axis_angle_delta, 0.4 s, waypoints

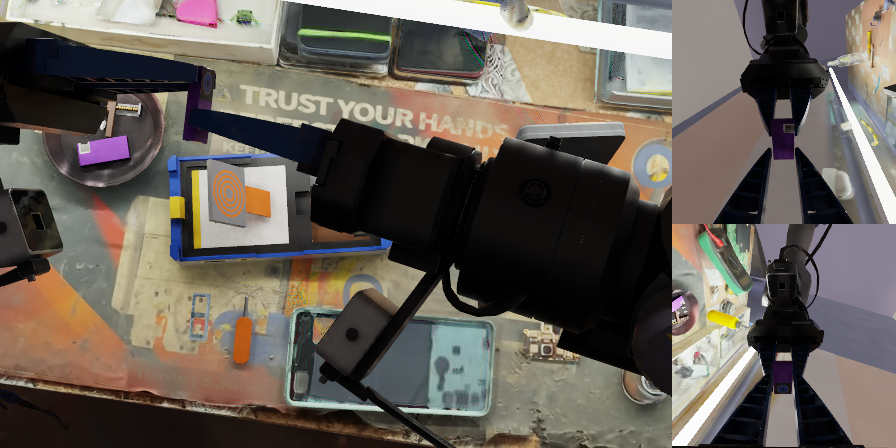R 357 76 269, 21 96 -16, -23 21 95, 19. L 382 100 270, 4 -97 22, 22 -21 -95, 23. Camera 206 -12 789, 19 3 -98, 14 -99 0

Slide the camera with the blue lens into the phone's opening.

right position: 0.0 0.0 0.0; gripper: 1.0
left position: 0.0 -0.1 0.0; rotation: 0.53 0.09 0.84 0.1; gripper: 0.9
